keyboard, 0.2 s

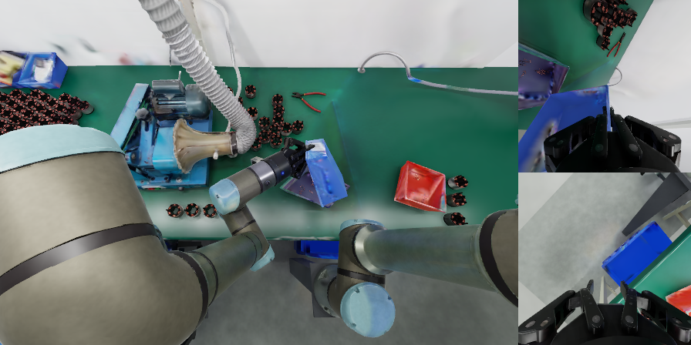R 728 678 -105, 0 100 1, -70 -1 72, 58. L 154 559 266, 78 28 56, -25 -68 69, 7. Camera 788, 0 95 32, 100 0 0

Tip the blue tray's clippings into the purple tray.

R> x1 L> a2 f1 s1 l1 x7
